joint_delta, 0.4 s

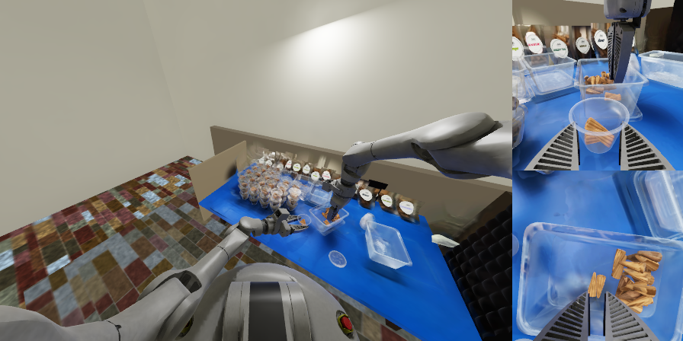R joints 50 -35 -144 -60 87 -48 31, 548 -376 63, 1 1 -100, 57 -82 0, 18. L joints 33 3 33 -60 0 -2 -39, 529 -220 45, 34 -88 -34, -93 -36 0, 53. Base. Camera 34 26 693, 84 0 -54, 0 -100 0

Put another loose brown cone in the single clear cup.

R479496515502498497484501 L500500500500500500500499 B500500500
